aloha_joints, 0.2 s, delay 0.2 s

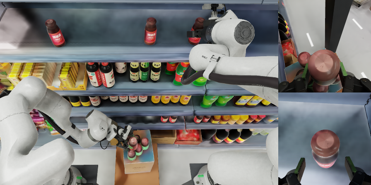R joints 2 -18 7 -145 10 175 -6, 592 -276 399, 75 10 -66, 13 -99 0, 80. L joints 35 85 -35 -135 14 181 119, 245 38 -185, -29 -71 -64, -93 37 1, 57. Camera -119 24 1025, 52 -2 -85, -1 -100 2
[0.609, 1.490, -0.610, -2.354, 0.244, 3.159, 2.072, 0.66, 0.032, -0.313, 0.123, -2.523, 0.183, 3.063, -0.110, 0.93]

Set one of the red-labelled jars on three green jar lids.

[0.590, 1.510, -0.605, -2.330, 0.211, 3.166, 2.105, 0.46, -0.002, -0.247, 0.154, -2.474, 0.162, 3.106, -0.089, 0.93]
